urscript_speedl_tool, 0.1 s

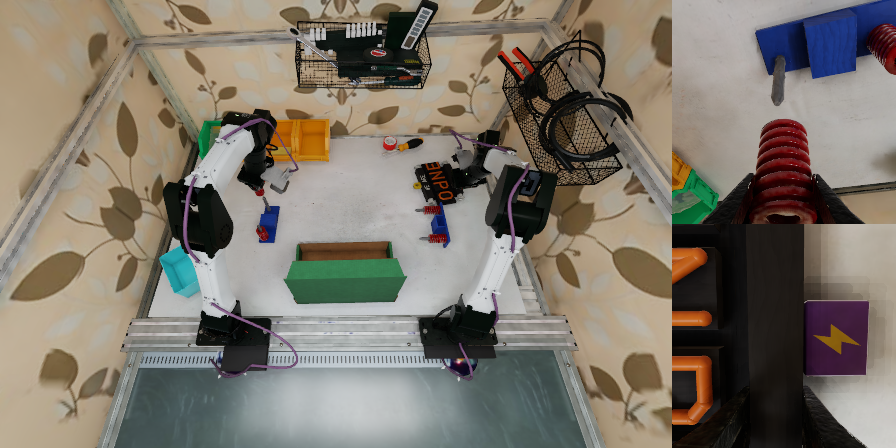R 401 812 603, -6 94 34, 99 0 17, 24. L -265 675 516, -25 96 8, -27 1 -96, 29. Camera 840, -3 87 49, 100 4 0

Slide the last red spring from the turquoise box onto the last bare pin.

speedl(in_tool([0.000, 0.000, 0.000, 0.00, 0.00, 0.00]), a=5) # right
rq_move(255) # right
speedl(in_tool([-0.003, 0.004, 0.009, 0.00, 0.00, 0.00]), a=5) # left
rq_move(255) # left
